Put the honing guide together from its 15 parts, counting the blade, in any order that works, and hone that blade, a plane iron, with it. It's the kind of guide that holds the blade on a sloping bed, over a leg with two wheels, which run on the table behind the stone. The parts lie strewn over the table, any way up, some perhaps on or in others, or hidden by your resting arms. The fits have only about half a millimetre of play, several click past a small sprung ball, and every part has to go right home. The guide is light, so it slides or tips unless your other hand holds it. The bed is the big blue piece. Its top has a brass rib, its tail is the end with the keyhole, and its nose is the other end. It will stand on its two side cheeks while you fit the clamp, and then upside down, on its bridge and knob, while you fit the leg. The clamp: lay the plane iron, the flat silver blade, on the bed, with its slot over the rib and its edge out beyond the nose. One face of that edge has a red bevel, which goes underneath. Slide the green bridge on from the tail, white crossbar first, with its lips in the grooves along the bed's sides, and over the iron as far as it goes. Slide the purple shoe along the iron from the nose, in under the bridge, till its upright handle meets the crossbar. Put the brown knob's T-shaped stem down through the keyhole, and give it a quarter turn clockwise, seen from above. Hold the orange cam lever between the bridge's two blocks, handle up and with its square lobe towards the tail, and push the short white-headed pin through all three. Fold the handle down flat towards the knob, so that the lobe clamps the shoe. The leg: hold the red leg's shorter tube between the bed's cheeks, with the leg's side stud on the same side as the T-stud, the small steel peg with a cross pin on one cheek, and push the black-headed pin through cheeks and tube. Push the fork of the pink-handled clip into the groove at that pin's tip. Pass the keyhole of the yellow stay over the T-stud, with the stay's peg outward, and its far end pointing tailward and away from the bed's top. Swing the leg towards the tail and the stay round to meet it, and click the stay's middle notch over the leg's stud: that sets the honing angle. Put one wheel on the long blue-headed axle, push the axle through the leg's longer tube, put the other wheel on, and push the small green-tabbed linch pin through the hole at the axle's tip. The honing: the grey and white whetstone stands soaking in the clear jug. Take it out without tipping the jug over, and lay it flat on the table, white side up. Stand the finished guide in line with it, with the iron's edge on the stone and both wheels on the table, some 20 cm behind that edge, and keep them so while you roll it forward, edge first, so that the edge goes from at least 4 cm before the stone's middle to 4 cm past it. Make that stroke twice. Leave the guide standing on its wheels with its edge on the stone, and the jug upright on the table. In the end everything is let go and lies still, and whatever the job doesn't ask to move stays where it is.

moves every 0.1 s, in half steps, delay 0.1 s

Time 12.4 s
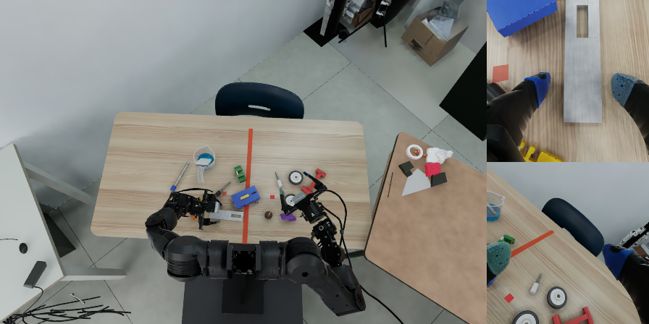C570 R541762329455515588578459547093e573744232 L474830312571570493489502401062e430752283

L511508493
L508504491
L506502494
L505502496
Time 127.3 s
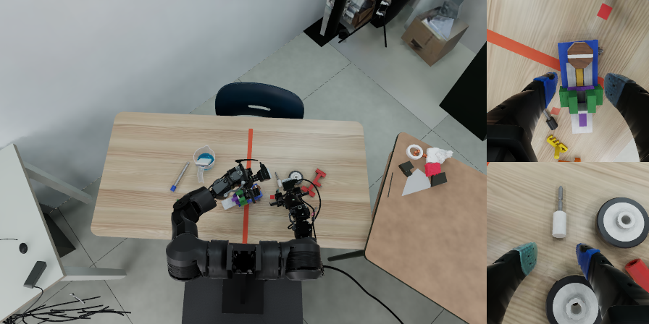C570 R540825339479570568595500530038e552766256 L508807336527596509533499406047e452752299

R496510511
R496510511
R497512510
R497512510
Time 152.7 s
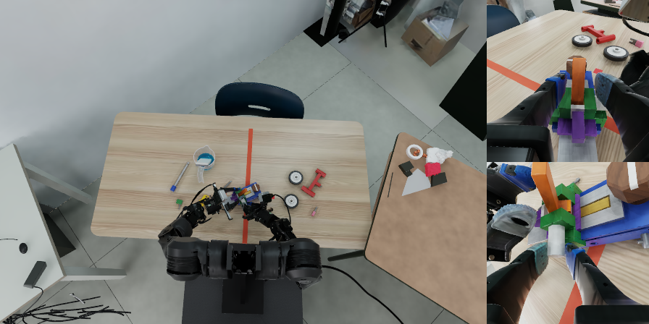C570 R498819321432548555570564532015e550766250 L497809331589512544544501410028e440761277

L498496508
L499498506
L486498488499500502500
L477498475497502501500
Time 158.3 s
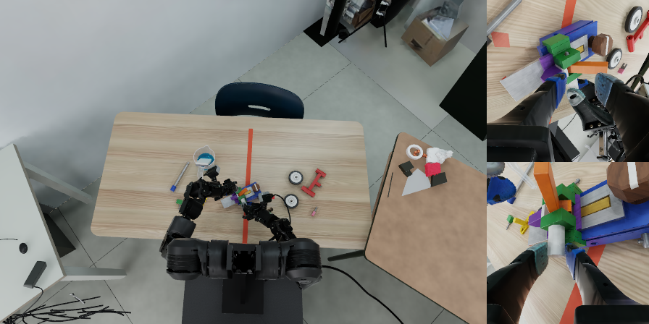C570 R498819321432548555570564531015e550766250 L490806332562577517575436517028e442763272

L512488491493500492500e504502500
L506494497e504502500
L505496499
L505498499
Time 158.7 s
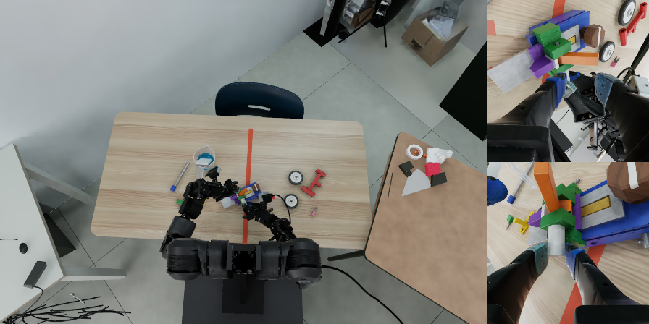C570 R498819321432548555570564531015e550766250 L491804330565575514572433519028e442764272

L505498499
L505498499
hold
hold
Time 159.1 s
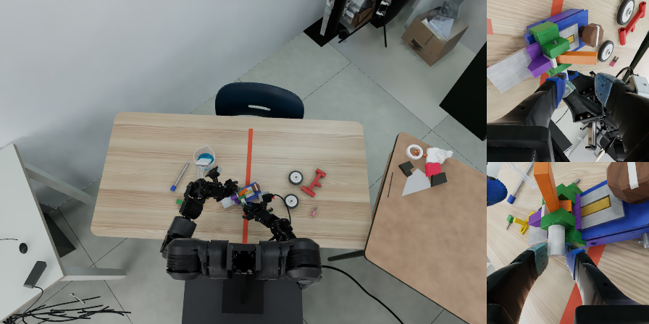C570 R498819321432548555570564531015e550766250 L492804330566574514572433519028e442764272

L506506501498500499472
L511510502500500500472
L512512503500500500486
L511510504
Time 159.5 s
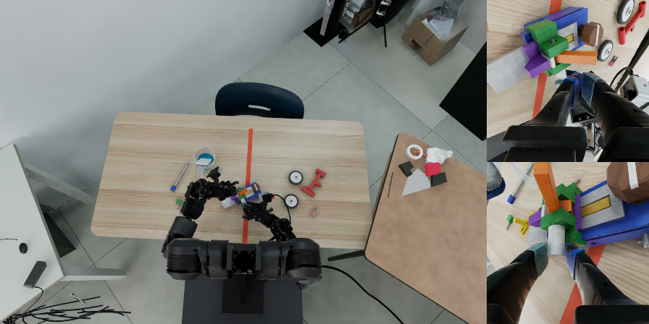C570 R498819321432548555570564531015e550766250 L493805330566574513571433520000e443764272

L511512504
L512510507
L510506506e520506502
L506502506e515504502
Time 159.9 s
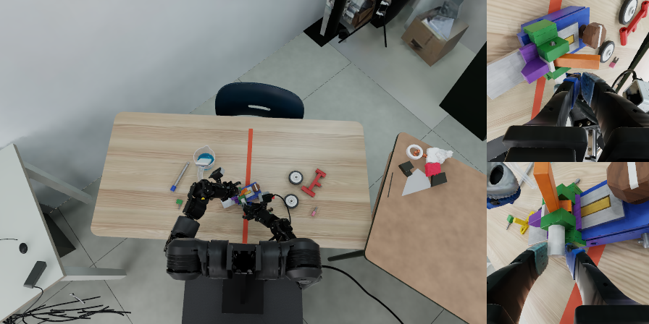C570 R498819321432548555570564531015e550766250 L495807330566574513571433520000e445765272

L505498503
hold
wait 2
L508504502502502501500
L514508504
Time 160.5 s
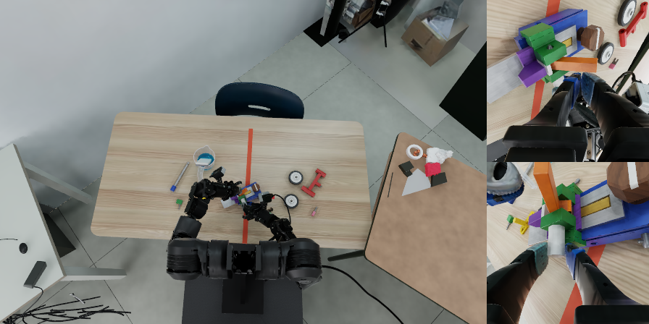C570 R498819321432548555570564531015e550766250 L496807331566574513571433520000e447765272

L519506507
L519502511
L519502511
L519504511
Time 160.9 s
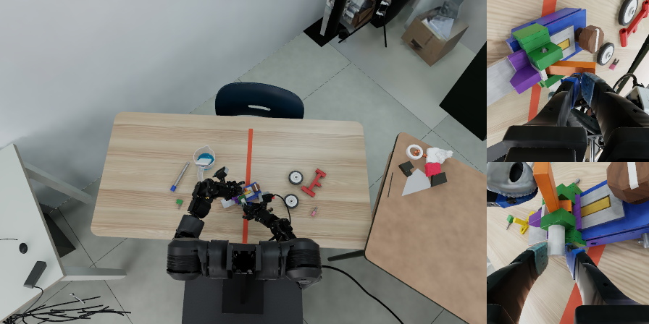C570 R498819321432548556570564531015e550766250 L499809331566574512571433520000e449765274

L519506511
L517504510
L516504509
L516506509
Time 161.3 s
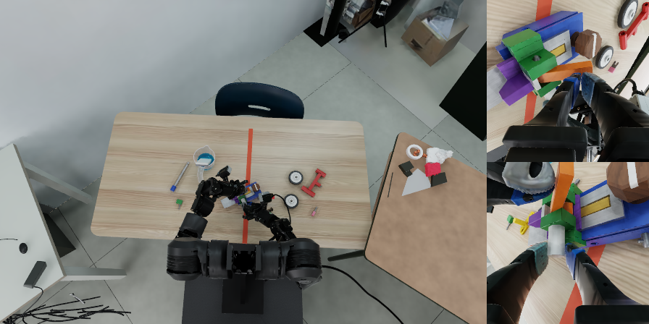C570 R498819321432548556570564531015e550766250 L502810333566574513571433520000e451765275

L516508509
L514510508
L514510508
L511512509
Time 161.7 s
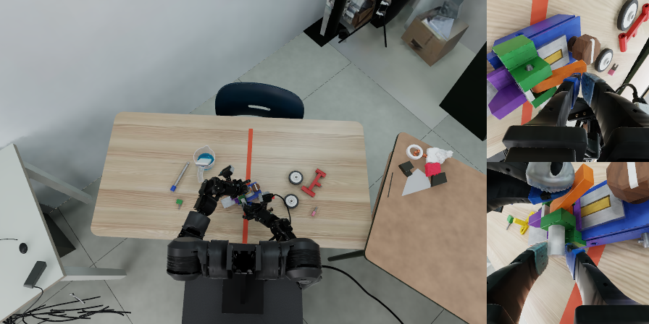C570 R498819321432548556570564531015e550766250 L504812334566574513571433520000e453765277

L509512508e501496514
L509514508e500494516
L506516506
L502516508
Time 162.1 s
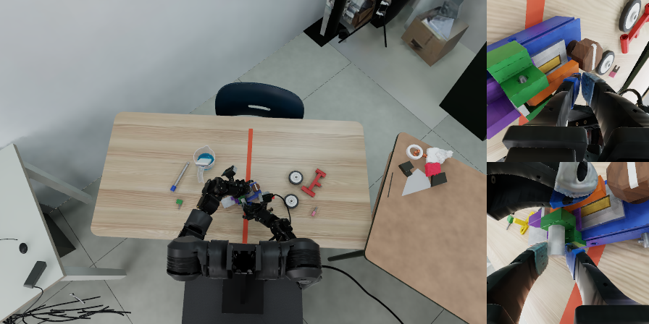C570 R498819321432548556570564531015e550766250 L507815334567574512571432519000e454765279

L501510505
L501502503
L496486502
L493472500
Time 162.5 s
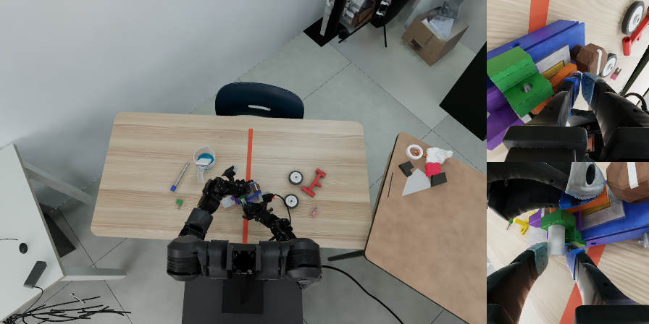C570 R498819321432548556570564531015e550766250 L507816335566574513571433520000e454765279

L476462498503502499537
L456462493500502500537
L461480496498498503526
L479496500500498504506
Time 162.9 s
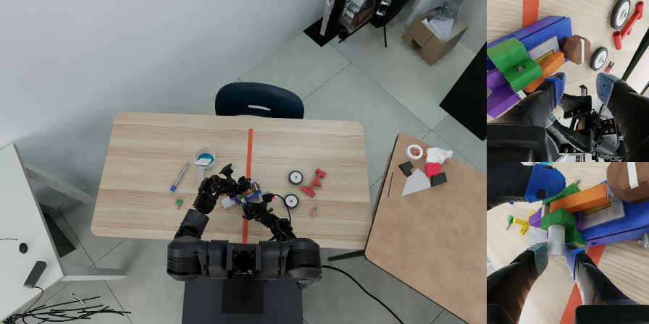C570 R498819321432548556570564531015e550766250 L504809335567573512571432517034e451765278

L493504496
L495504497
L494502499
L494502499
L496502500
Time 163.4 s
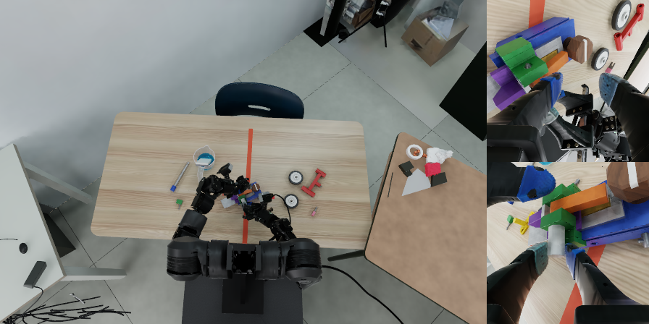C570 R498819321432548556570564531015e550766250 L503808335567574513571432518037e450764278

hold
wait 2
R500500500500500500516
R498500499500500500516
R500500500500500500512
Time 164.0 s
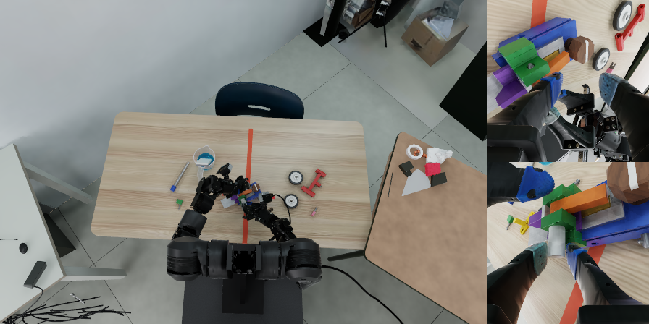C570 R498818321432547556570564532023e550766250 L502809335566574513572433518037e450764278

R501504498
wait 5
R515494490
R524486482
R531486479
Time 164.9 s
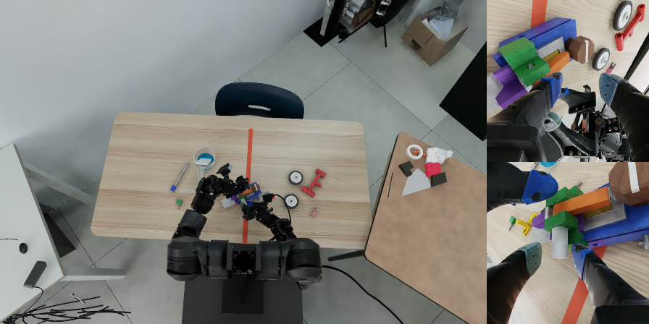C570 R499817320432547556570564532030e550766249 L502809335566574513572433518037e450764278

R518494485
R514494487
R513490489
R514492487
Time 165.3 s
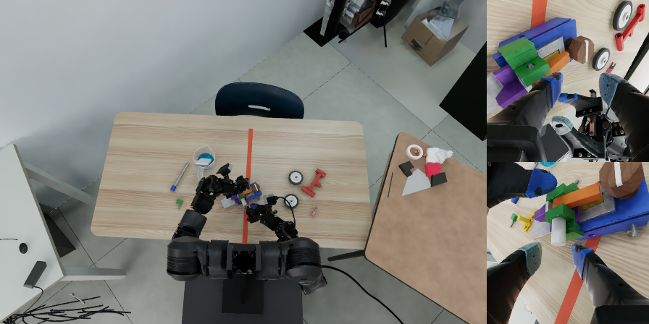C570 R502815318432547556570564532030e553764246 L502809335566574513572433518037e450764278

R513492489
R511492488
R513492489
R511494488
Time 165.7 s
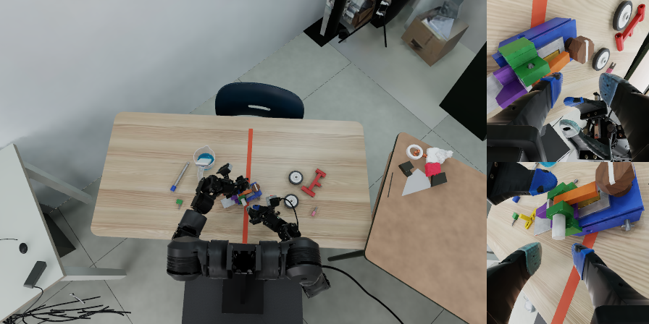C570 R505814316432547556570564532030e555763244 L502809335566574513572433518037e450764278

R507496492
R502498497
hold
hold
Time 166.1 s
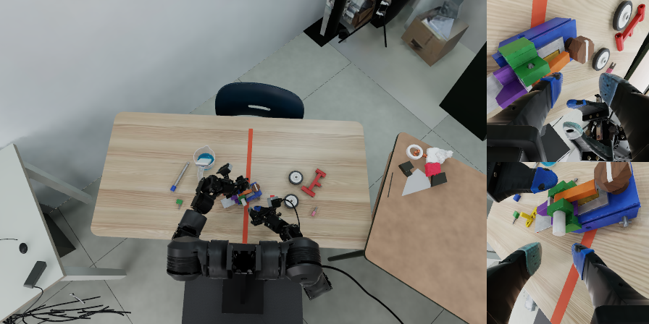C570 R506813315432547556570564532030e557762242 L502809335566574513572433518037e450764278

hold
R514492499500502496500 L500500500509512505500
R528484500501504491500 L500500500515524511500
R536482502502504489500 L499498502518530513500
R536482502503504490500 L499496506520530514500
R536482502503506490500 L497498505520528514500
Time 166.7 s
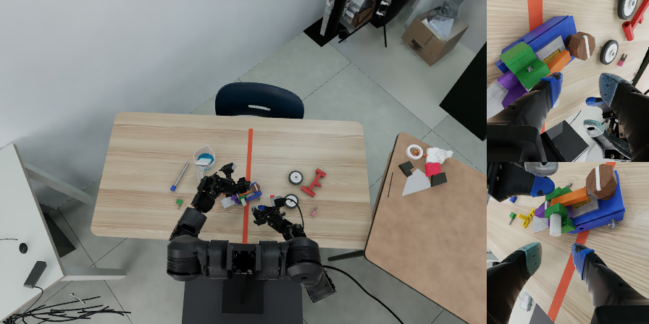C570 R511810315435550558574560531030e559760240 L502809334563577509577436500037e449763280

R537482500503506490500 L497498505520530514500
R535482499502506489500 L497498505520530514500
R536482502502504489500 L499496506522530515500
R534480501503504490500 L500496504520530514500
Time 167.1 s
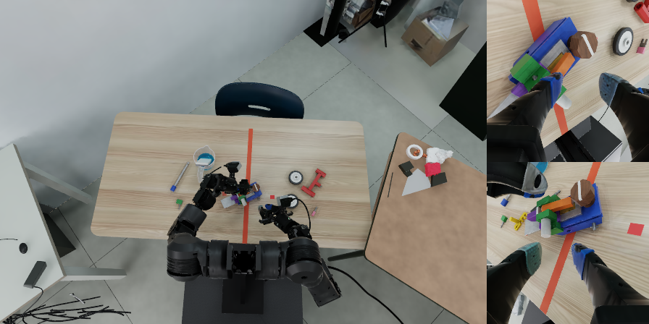C570 R517806316441552561579554529030e562757238 L502809334557582507581446476037e447762283

R536480502504506489500 L501496503520530514500
R535480499502506489500 L500496504520530514500
R534480501502504489500 L501498503520530514500
R534482501503504490500 L500498504520530514500
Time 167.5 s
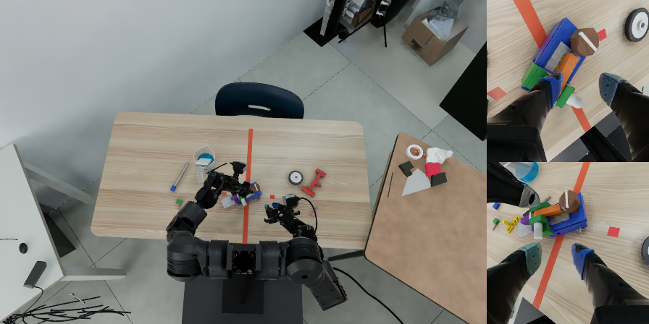C570 R524802316447555565583548527030e565754235 L502809334550586507578458453037e447760285

R534482501503504490500 L501496505520532514500
R535482499502506489500 L501496505521530512500
R536480502502506489500 L501496505521530512500
R534480501502504489500 L501498503520530514500
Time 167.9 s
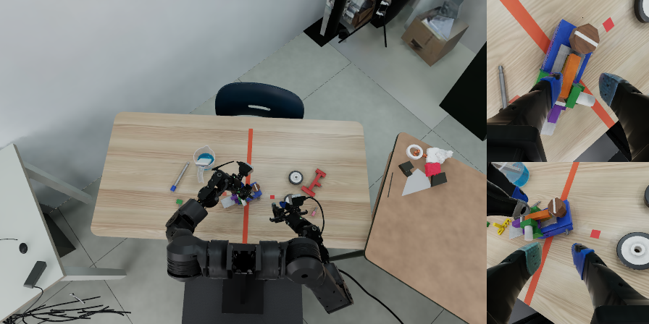C570 R531798317453557567587542526030e568751234 L502810334543590508569473433037e446759288

R534480501503504490500 L500498504520530514500
R522488499501502494500 L502496504512518507500
R519492499500502496500 L502496504510516506500
R521488500501504494500 L502496504512520507500
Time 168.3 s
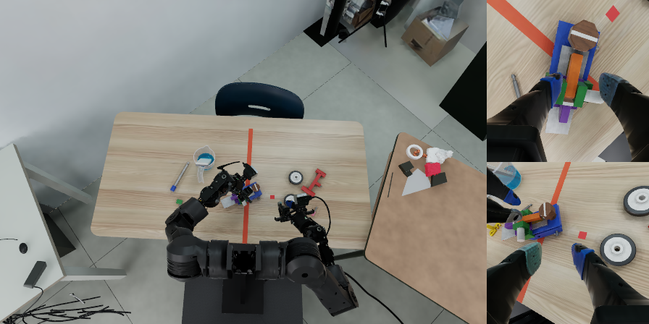C570 R536795317457558569590537524030e570748232 L502810334538592510559485420037e446758289

R522488501501504494500 L502496504512520507500
R514494499 L501496505510512503500
R512496500500502496500 L502498504508510502500
R512494500 L502498501507512504500
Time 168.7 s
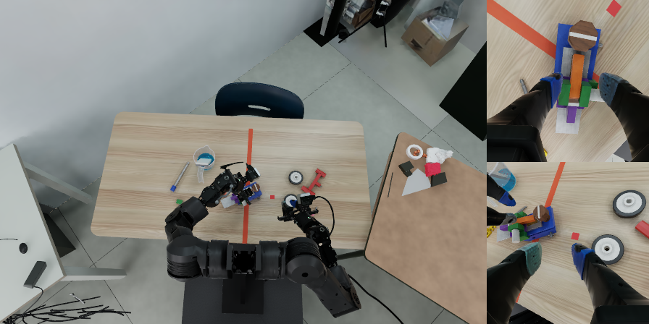C570 R540793317460559570591534523030e571746231 L502810334535593513551492414037e446757290

R513492501500502496500 L502498501509512505500
R514492499 L501496503509512505500
R513492501502502497500 L502498501509514505500
R509496501 L503498502505510503500
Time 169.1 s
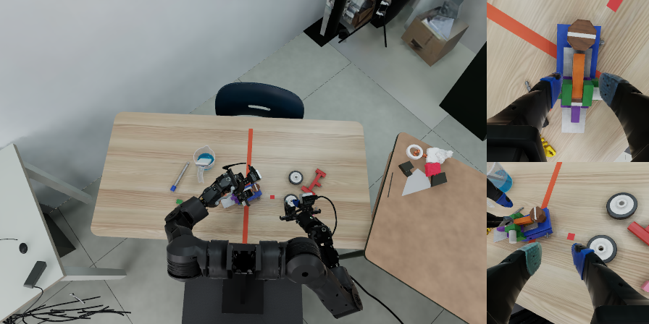C570 R542792317463560571592532522030e572745231 L502810334533593514544498410037e445757290

L503496502
L503496502
L503498502
hold
